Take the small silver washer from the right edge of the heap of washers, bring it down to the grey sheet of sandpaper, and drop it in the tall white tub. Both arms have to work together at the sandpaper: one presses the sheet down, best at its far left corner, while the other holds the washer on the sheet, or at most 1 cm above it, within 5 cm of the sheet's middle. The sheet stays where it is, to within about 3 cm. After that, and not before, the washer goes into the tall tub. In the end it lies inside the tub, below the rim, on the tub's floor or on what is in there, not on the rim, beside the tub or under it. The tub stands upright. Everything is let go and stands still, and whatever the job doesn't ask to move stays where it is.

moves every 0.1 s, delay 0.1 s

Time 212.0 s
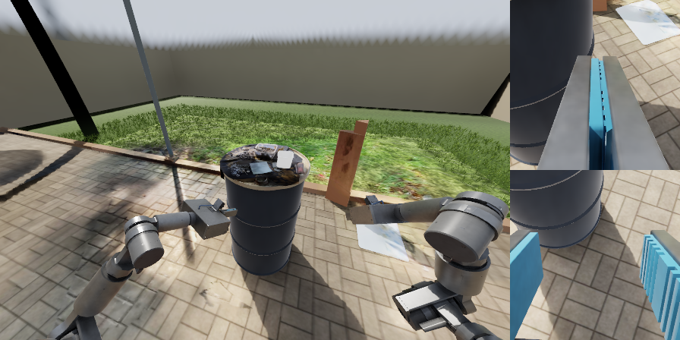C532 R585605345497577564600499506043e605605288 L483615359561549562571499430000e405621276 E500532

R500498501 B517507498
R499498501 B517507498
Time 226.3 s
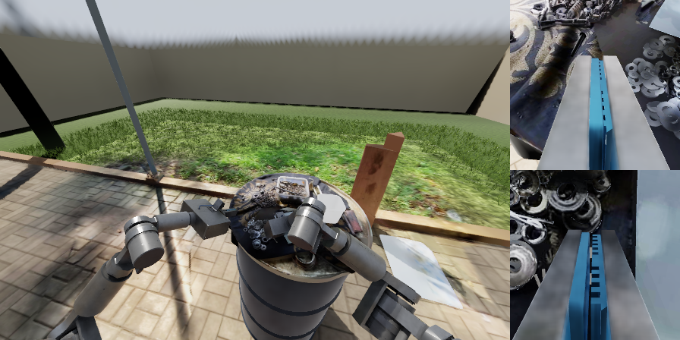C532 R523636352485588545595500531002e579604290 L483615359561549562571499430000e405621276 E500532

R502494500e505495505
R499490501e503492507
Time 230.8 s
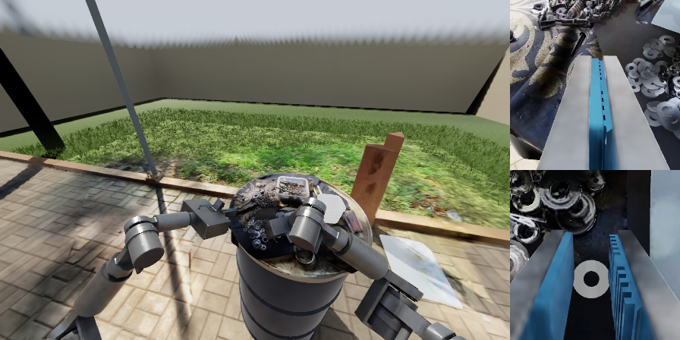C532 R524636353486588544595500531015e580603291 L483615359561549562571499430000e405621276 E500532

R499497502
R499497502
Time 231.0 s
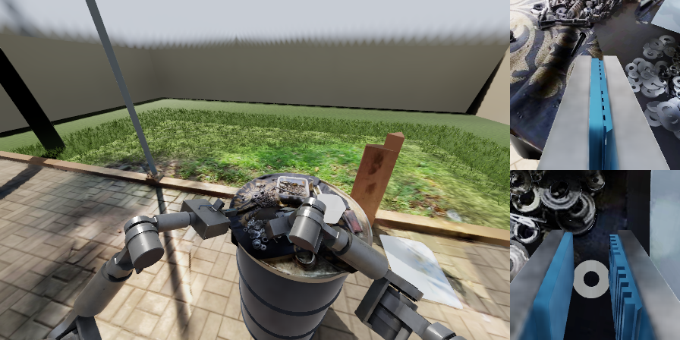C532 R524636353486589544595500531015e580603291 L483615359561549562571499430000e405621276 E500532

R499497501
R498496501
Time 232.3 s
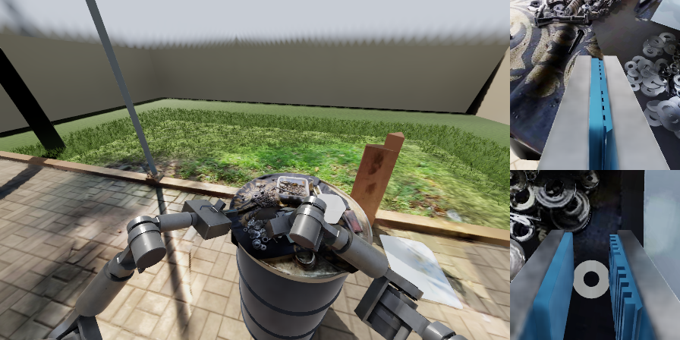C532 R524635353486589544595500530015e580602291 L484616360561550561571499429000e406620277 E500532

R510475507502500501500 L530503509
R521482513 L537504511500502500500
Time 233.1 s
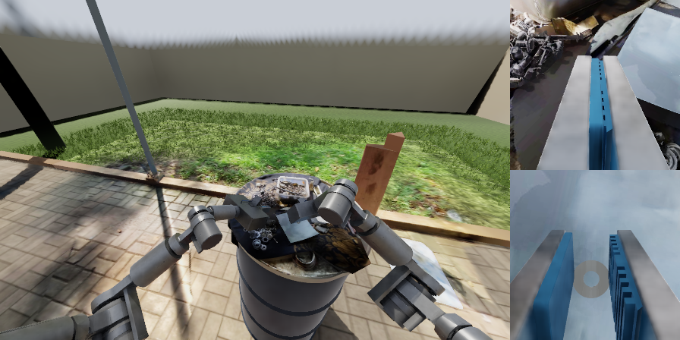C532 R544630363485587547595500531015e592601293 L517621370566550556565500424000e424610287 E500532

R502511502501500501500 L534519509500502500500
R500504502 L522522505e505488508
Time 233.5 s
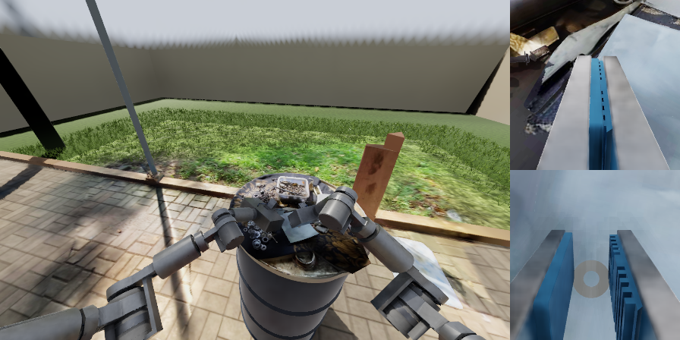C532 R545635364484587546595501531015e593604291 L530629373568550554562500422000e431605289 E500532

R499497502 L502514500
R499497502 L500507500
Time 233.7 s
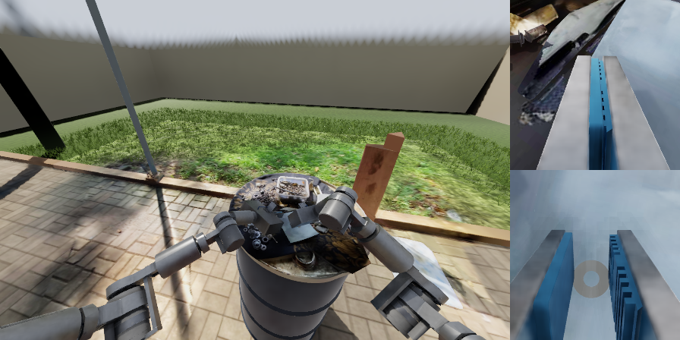C532 R545635364484587546595501531015e593604291 L530634374568550554562500421000e431605290 E500532

R499496501
R498496501
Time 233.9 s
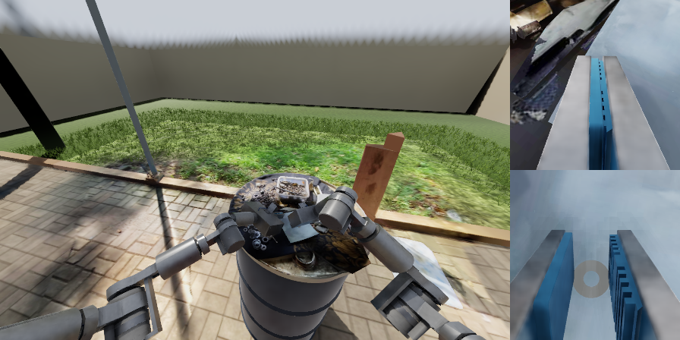C532 R545635364484587546595501531015e593604291 L530634373568550553562500421000e431605289 E500532

R498497501
R499497502
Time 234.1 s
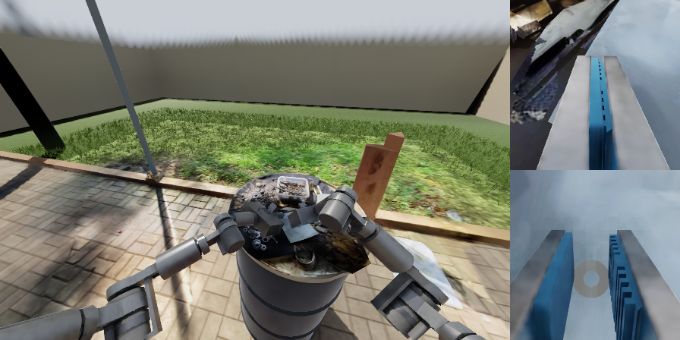C532 R545635364484587546595501531015e593604291 L530634373568550553562500421000e431605289 E500532

R499497502
R499496501
R499496501
R499497501
R499497502
R499496502
R498496501
R499497501
R498497504 L500502500
R497496506 L500504500
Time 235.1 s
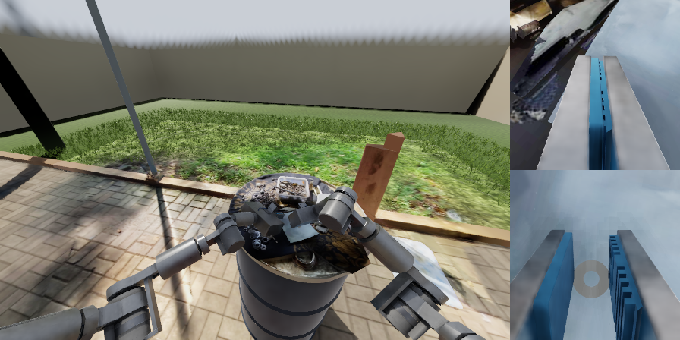C532 R545635364484587547595501531015e593604291 L530634373568550553562500421000e431605289 E500532

R499496499 L500503500
R502496491
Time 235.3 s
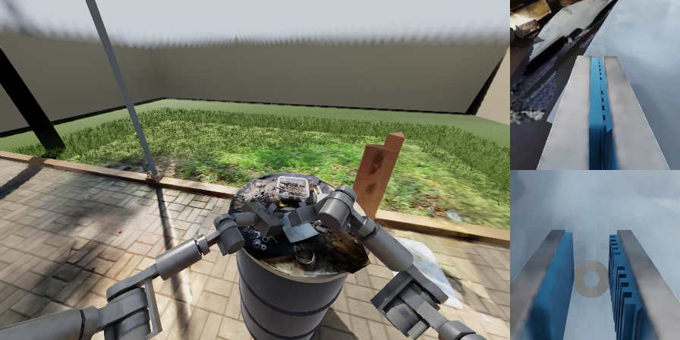C532 R545635364485587547595500531015e593604291 L531635373569550553562500421000e431605289 E500532

R499497501
R495497513
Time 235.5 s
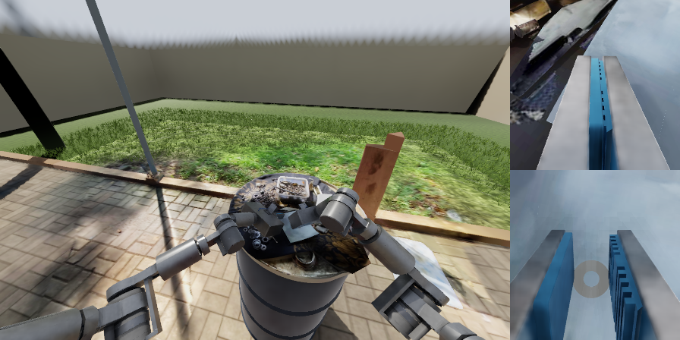C532 R545635363484587547595500531015e594604290 L531635373569549553562500421000e431606289 E500532

R498497503 Le495497504
R502496490 Le495497504
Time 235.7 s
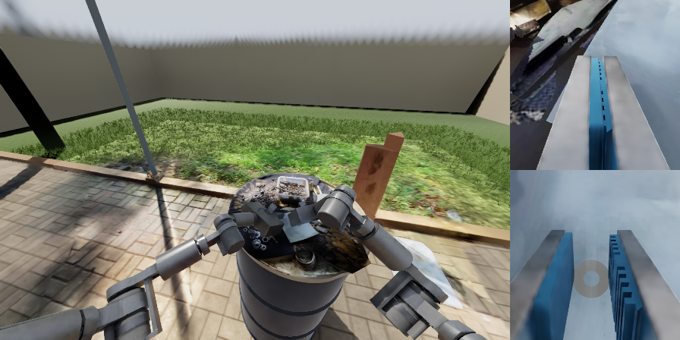C532 R545635365485587547595500531015e593604291 L531635373569549553562500421000e431605289 E500532

R500497496
R498497506
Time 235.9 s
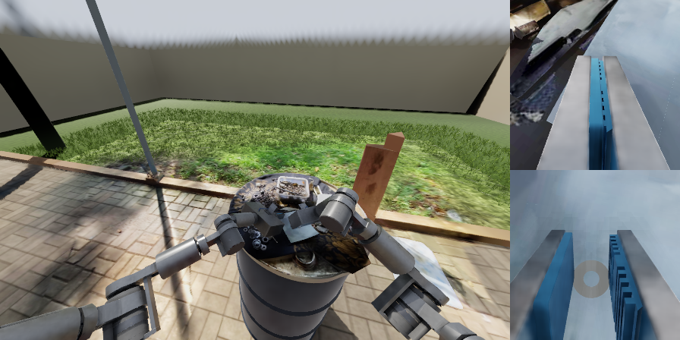C532 R545635362484587547595500531015e594605290 L531635373569549554562500421000e430605290 E500532

R498497505
R499496503
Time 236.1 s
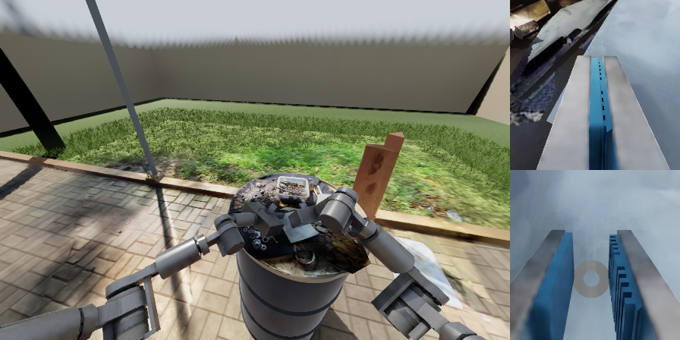C532 R545635364485587547595500531015e594604290 L531635373568549554562500421000e430605290 E500532

R499496502
R498497501
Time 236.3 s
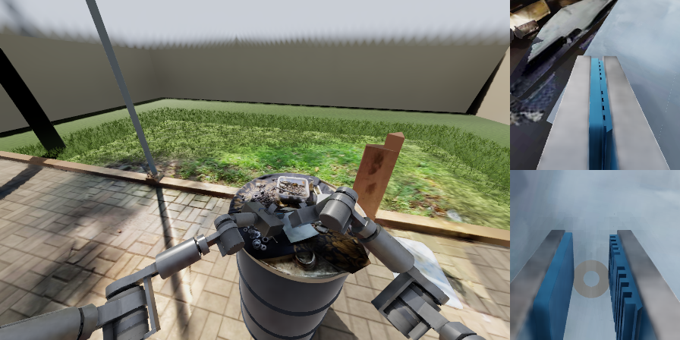C532 R545635364485587547595500531015e594604291 L531635373568549554562500421000e430605290 E500532

R498497501
R499496501
R499496501
R499497502
R499497502
R499496501
R498497501
R498497501
R499497501
R500484502502501501500 L499490500
R502471503504502501500 L499479499
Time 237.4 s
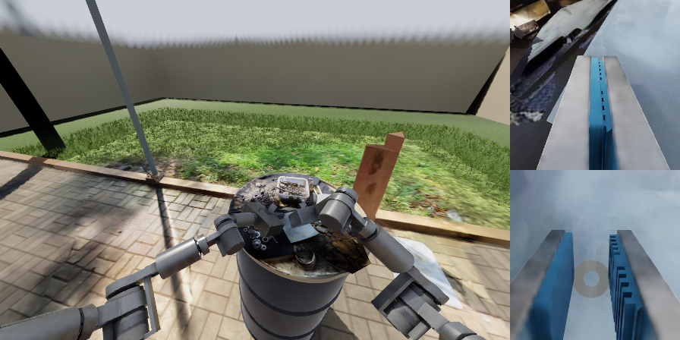C532 R546634363485587547595500530015e594604291 L530634373568550553562500421000e430605290 E500532

R504458504506503501500 L490472495
R505449505507503502500 L482466492
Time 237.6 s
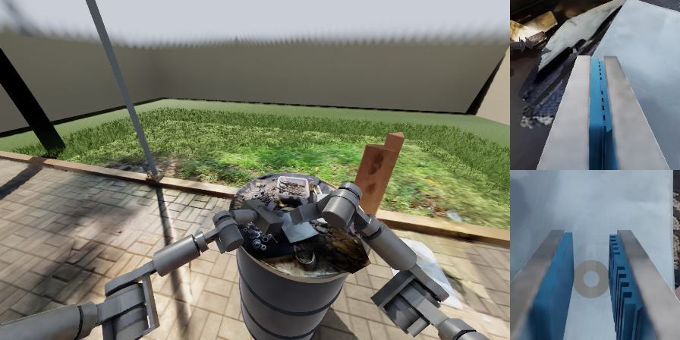C532 R546628364485586549596500529015e594602292 L529630373568550553562500421000e428604291 E500532

R515450510507504502500 L472474488
R525455513507504501500e503486508 L466481484
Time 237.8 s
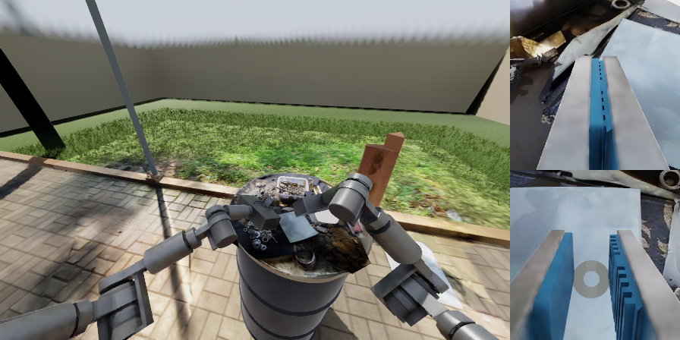C532 R548617365485583554596500527015e594599295 L525622371568550554562500421000e424604292 E500532

R537474518507504502500e514500499 L464486483
R546493522507505502500 L463488482
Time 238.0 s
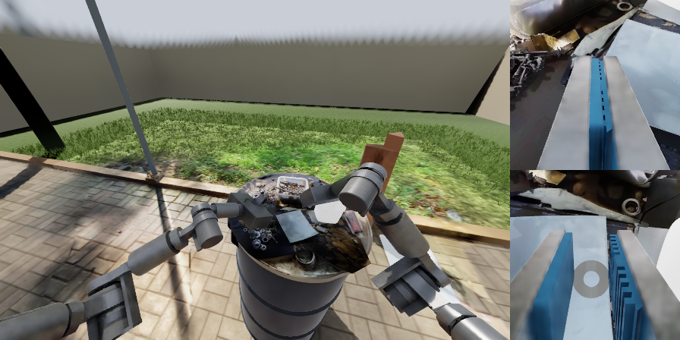C532 R555609368486580558597500524015e596597296 L517618367568550554562500421000e417606292 E500532

R547502521507505502500 L470492486e481513490
R544504520507504502500 L477494489e490512490
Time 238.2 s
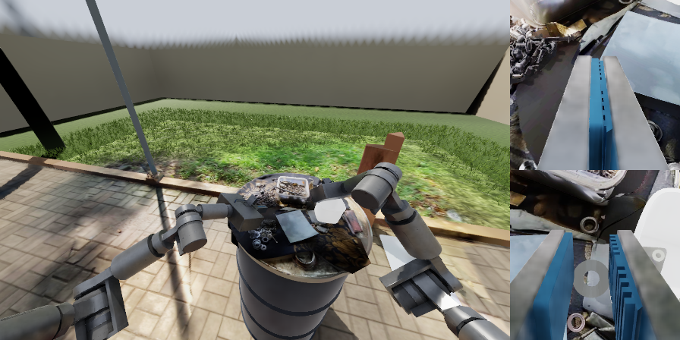C532 R565609373487577563598500520015e602598294 L509615363568550554562501421000e411608291 E500532

R534503516507504501500 L488496494
R524501512508505502500 L498500499
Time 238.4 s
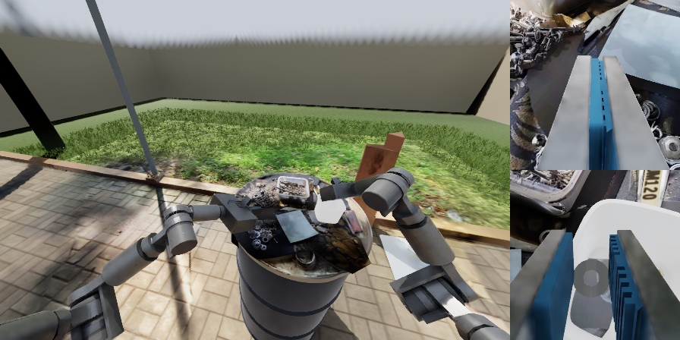C532 R574610377489573567599500517015e607601291 L506614361568550554562500421000e409610289 E500532

R512499506505503501500
R502498501e507498499
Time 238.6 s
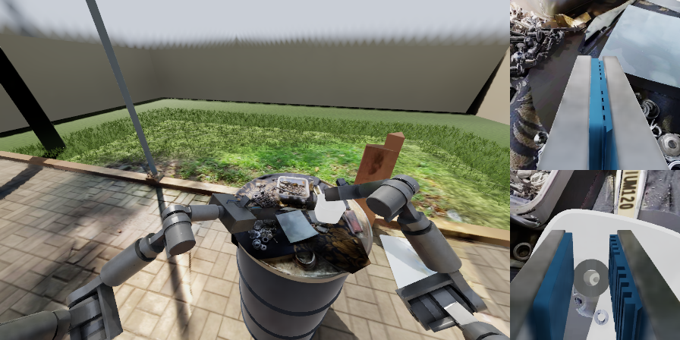C532 R578612379490570570599500515015e610604288 L505614361568550554562500422000e409610289 E500532

R499496501e506496501
R500496501
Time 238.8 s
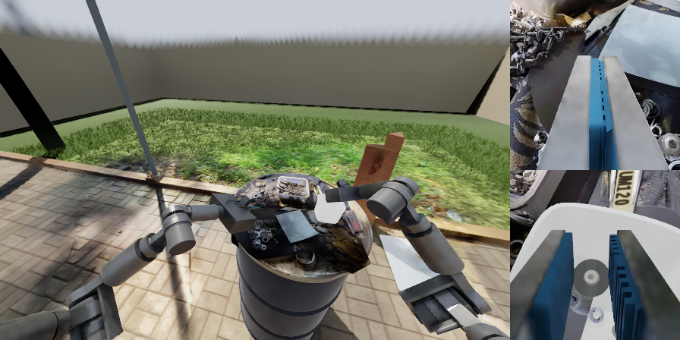C532 R579612379490570570599500514015e611604288 L505614361568550554562500422000e409610289 E500532

R500496501
R499496501
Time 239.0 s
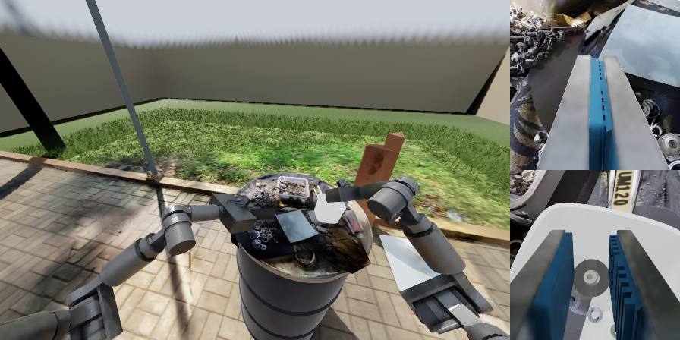C532 R579612379490570570599500514015e612603288 L505614361568550554562500422000e409610289 E500532

R499497501
R500498501
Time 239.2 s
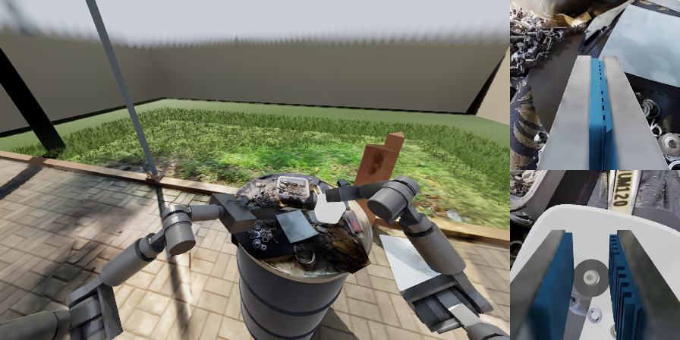C532 R579612379490570571599500514015e612603288 L505614361568550554562500422000e409610289 E500532

R499497501
R499498501
hold
R500498500
R500497500
R499498501
R499498501
R499498500
R500498500
R501511501497500500500
R501524502493500500500
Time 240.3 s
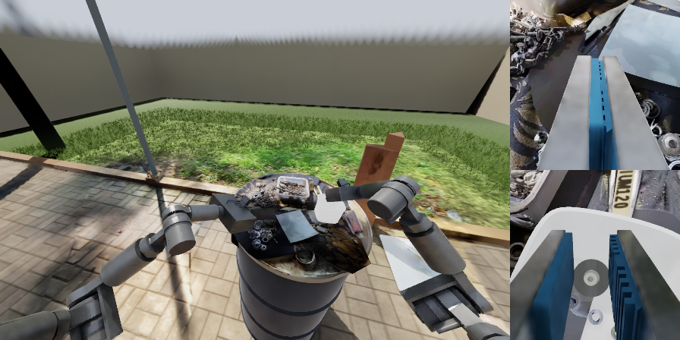C532 R579612379490570570599500514015e612603288 L505614361568550554562500422000e409610289 E500532

R501526501492500499500
R501523501493500499500
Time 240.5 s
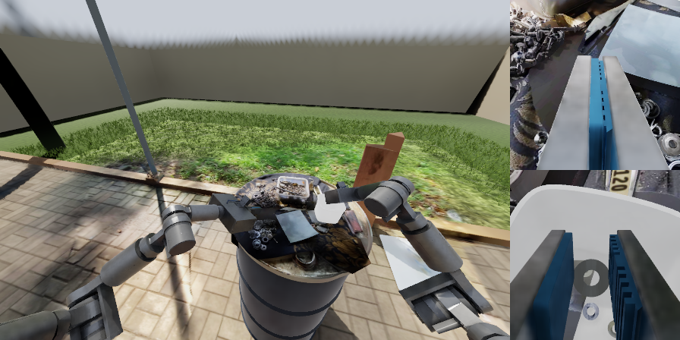C532 R580618379491575566599500513015e611603288 L505614361568550554562500422000e409610289 E500532

R500512501497500500514e505496501
R499502501500500500512e508496500
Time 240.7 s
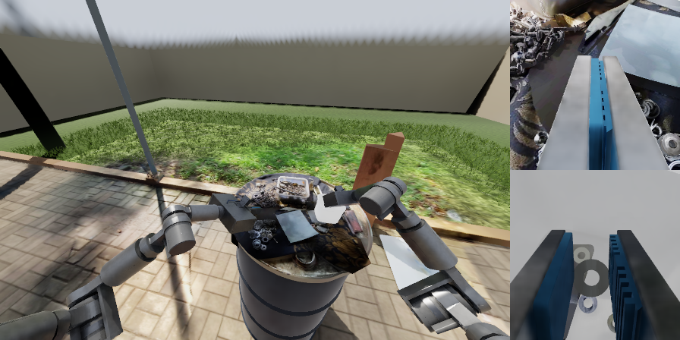C532 R580623379491578562599500514020e611603288 L505614361568550554562500421000e409610289 E500532

hold
R500498501
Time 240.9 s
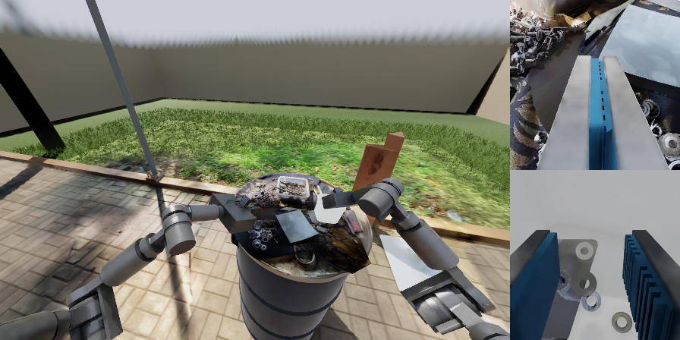C532 R580624379491578562599500514028e612603288 L505614361568550554562500422000e409610289 E500532

R500485498
R500471496
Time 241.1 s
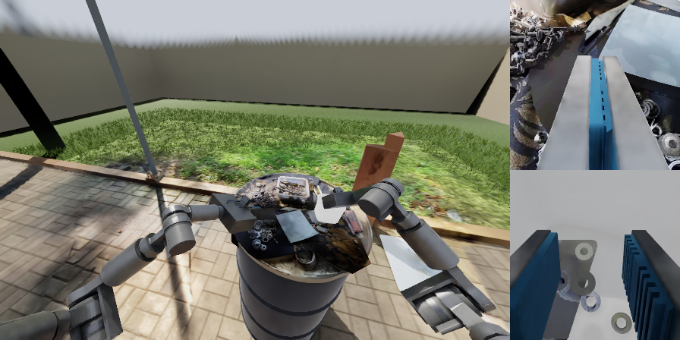C532 R579623379491578562599500514028e613602288 L505614361568550554562500422000e409610289 E500532

R501464490502500500500
R502462484503500501500
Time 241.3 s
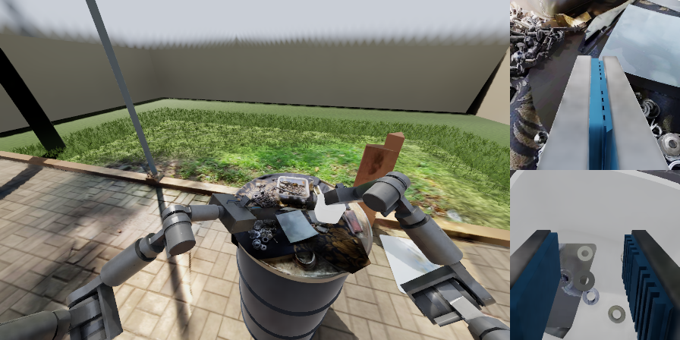C532 R580617377491578562599500514028e613599290 L505614361568550554562500422000e409610289 E500532

R503466479504500501500
R504470476505500500500
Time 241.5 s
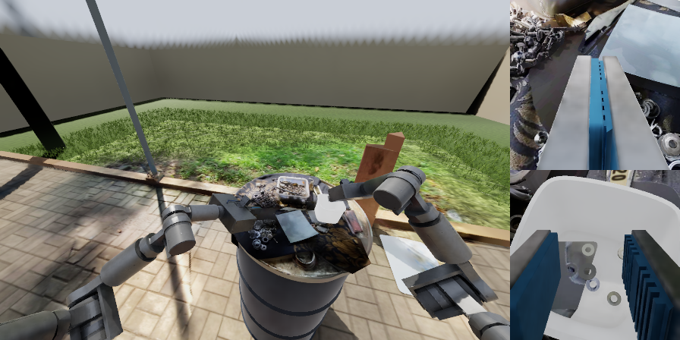C532 R580609373491576564599500514028e614598291 L505614361568550554562500422000e409610289 E500532

R504478479505500500500
R504485483504500501500
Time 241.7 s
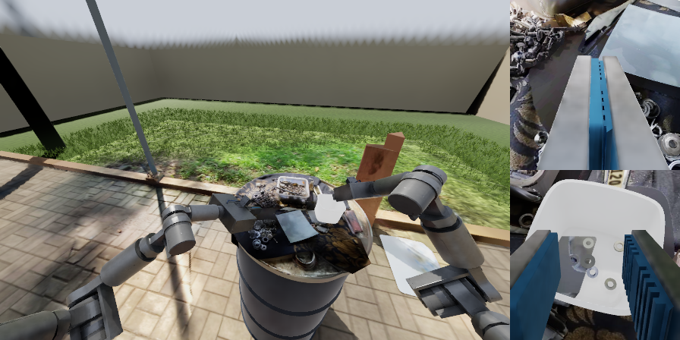C532 R581603368491574567599500514028e615597291 L505614361568550554562500422000e409610289 E500532

R502492491
R500497498
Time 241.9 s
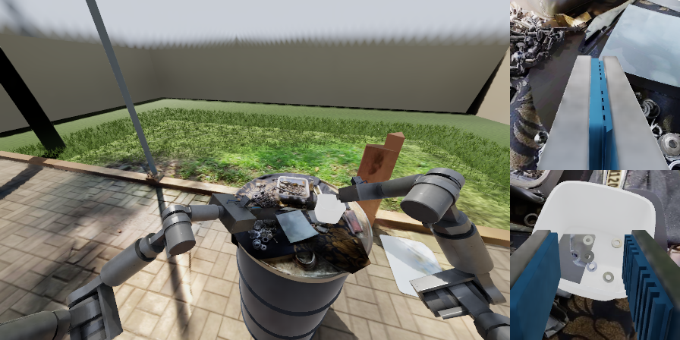C532 R582600365490572569599500514028e616598290 L505614361568550554562500422000e409610289 E500532

R499498500
R499498501
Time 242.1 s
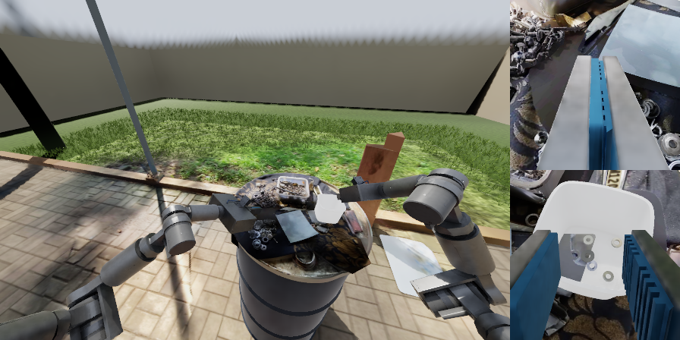C532 R582600365490572569599500514028e616598290 L505614361568550554562500422000e409610289 E500532

R500498501
hold
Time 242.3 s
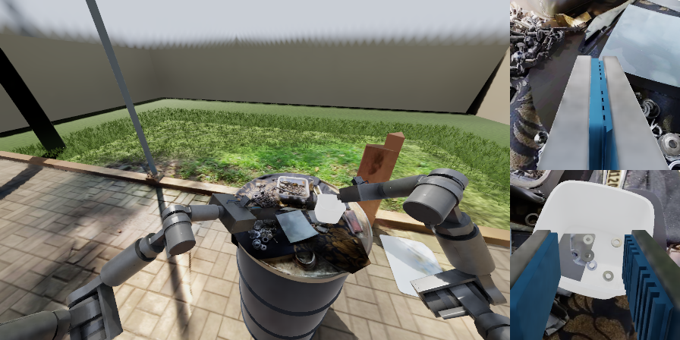C532 R582600365490572569599500514028e616598290 L505614361568550554562500422000e409610289 E500532

hold
R499498500
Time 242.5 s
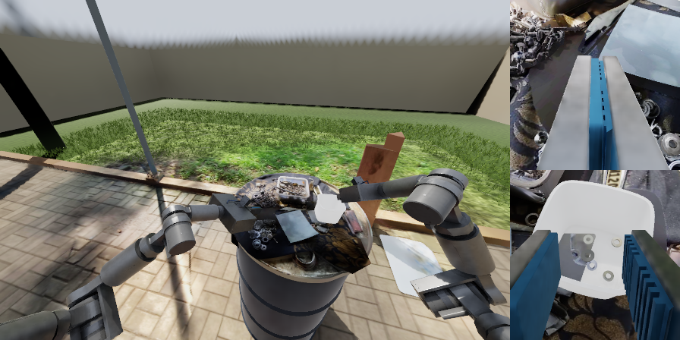C532 R582600365490572569599500514028e616598290 L505614361568550554562500422000e409610289 E500532

R499498500
hold
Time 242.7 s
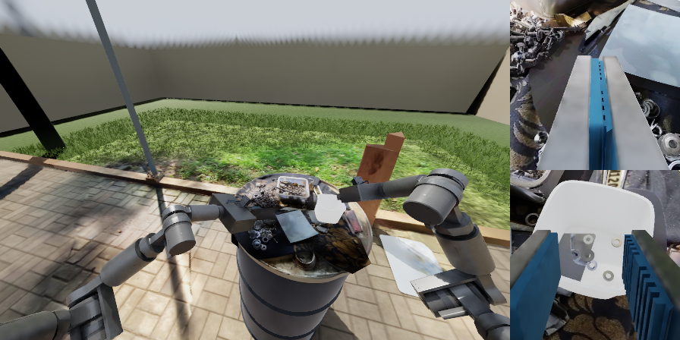C532 R582600365490572569599500514028e616598290 L505614361568550554562500422000e409610289 E500532

hold
hold
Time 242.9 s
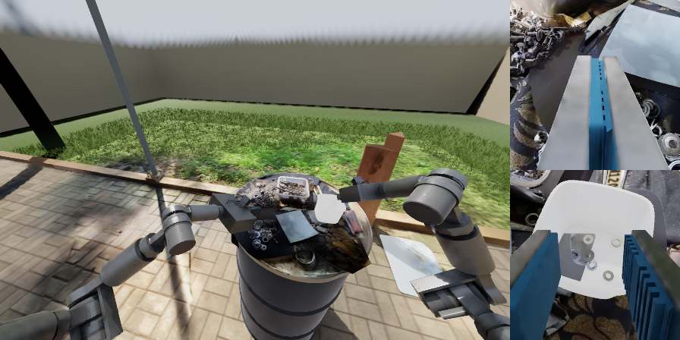C532 R582600365490572569599500514028e616598290 L505614361568550554562500422000e409610289 E500532

hold
hold
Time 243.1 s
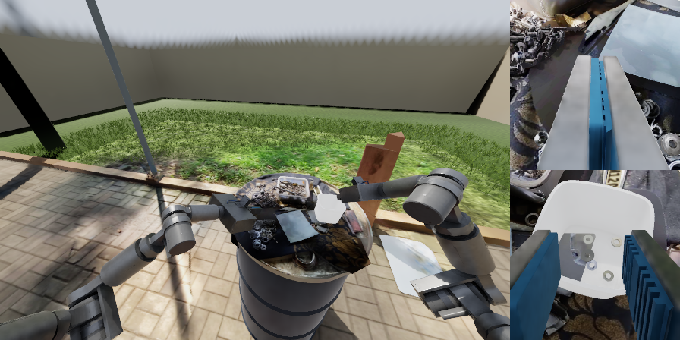C532 R582600365490572569599500514028e616598290 L505614361568550554562500422000e409610289 E500532

done
